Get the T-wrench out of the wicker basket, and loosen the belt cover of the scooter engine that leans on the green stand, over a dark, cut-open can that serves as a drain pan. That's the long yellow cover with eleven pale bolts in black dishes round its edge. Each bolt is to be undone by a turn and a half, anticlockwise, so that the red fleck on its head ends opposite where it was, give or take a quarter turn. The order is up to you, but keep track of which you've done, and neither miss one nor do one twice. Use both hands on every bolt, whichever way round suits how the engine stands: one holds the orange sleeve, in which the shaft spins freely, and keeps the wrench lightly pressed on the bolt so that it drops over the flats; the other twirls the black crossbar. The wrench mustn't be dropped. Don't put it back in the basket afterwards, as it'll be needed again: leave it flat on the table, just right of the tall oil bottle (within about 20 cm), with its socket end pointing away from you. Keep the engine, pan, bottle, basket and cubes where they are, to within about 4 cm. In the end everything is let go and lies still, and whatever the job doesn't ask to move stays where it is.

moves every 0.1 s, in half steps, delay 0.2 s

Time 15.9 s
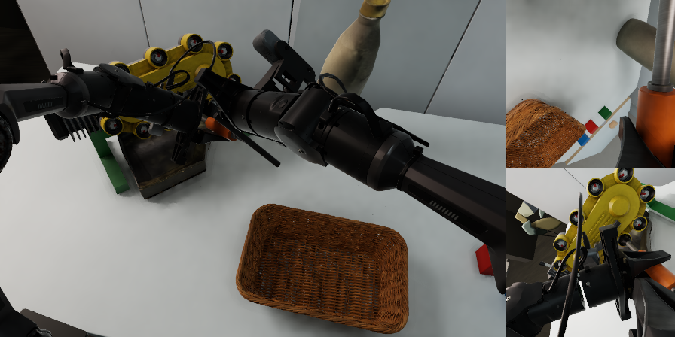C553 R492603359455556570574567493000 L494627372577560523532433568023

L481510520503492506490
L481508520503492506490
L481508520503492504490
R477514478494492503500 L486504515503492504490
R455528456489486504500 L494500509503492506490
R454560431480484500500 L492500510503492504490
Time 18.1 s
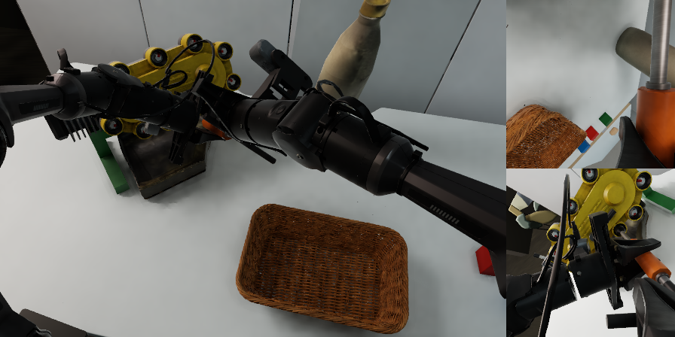C553 R490607354453560564575566492000 L492627372574562527532433567023

R610620487476520472500 L507494503497496494490
R634554542495530474500 L505494503497496494490
R648508586512536475500 L502492502
R603502548507522484500 L505488493
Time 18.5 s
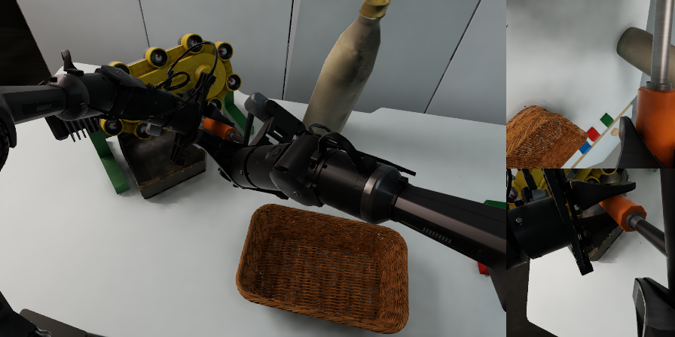C553 R495624345458572555580558484000 L493628372573562527532433567023

R548510495497508493500 L509486482
R528494454 L519476460
R533474439496500501500 L531464439
R559440405503498504500 L535460436
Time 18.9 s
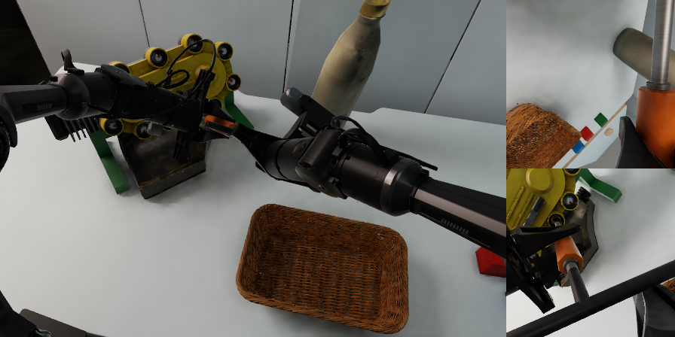C553 R508626350471575560582552476000 L494627373574561528528433569023

R581418381507496507500 L536466442500506502490
R568404440512496510500 L547484467498508502490
R543400514517494513500 L555498492498506502490
R525406569514494510500 L563504512500506502490
